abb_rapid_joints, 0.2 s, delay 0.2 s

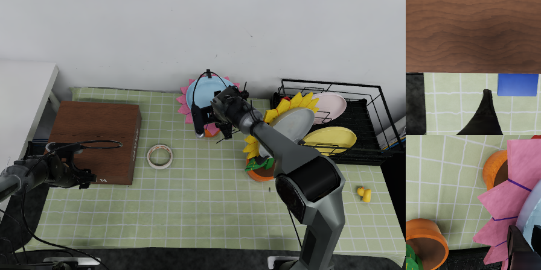R joints 30 116 -91 -19 53 -64, 435 -119 197, 35 -9 -93, 92 23 33, 13. L joints 3 93 -33 -5 23 6, 259 308 112, 18 -1 -98, -2 -100 0, 55. Camera 5 -2 893, 47 -7 -88, -1 -100 8
T_ROB_R: MoveAbsJ [30.3,116.1,-91.2,-18.9,53.2,-64.1], vmax, fine, tool0;
T_ROB_R: g_MoveTo 12.9;
T_ROB_L: MoveAbsJ [3.3,92.7,-32.9,-4.6,23.3,5.5], vmax, fine, tool0;
T_ROB_L: g_MoveTo 54.8;

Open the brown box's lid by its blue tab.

T_ROB_R: MoveAbsJ [31.9,112.5,-92.5,-18.8,58.4,-64.2], vmax, fine, tool0;
T_ROB_R: g_MoveTo 18.0;
T_ROB_L: MoveAbsJ [3.2,99.0,-32.1,-5.8,15.7,6.9], vmax, fine, tool0;
T_ROB_L: g_MoveTo 55.9;
